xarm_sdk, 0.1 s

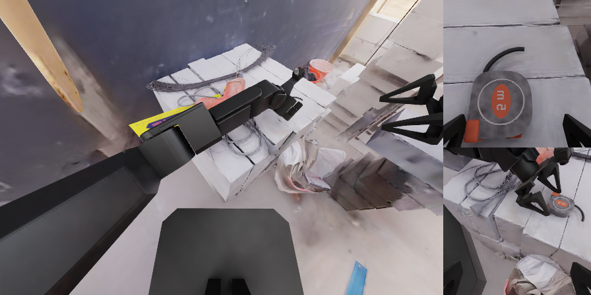R 452 -360 776, 38 73 -57, 89 -46 0, 99. L 630 -223 630, 42 -66 -63, -83 -55 2, 89. Base. Camera 218 23 1009, 50 0 -87, 0 -100 1
right.set_servo_cartesian([452.2, -360.4, 776.0, -179.6, -54.9, 62.1])
right.set_gripper_position(839)
left.set_servo_cartesian([629.9, -222.6, 629.8, 177.8, -51.3, -54.8])
left.set_gripper_position(758)
base.move(0.0, 0.0, 0.0)

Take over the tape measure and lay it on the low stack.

right.set_servo_cartesian([452.2, -360.4, 775.8, -179.6, -54.9, 62.1])
right.set_gripper_position(845)
left.set_servo_cartesian([625.0, -203.1, 667.6, 178.4, -52.0, -54.6])
left.set_gripper_position(830)
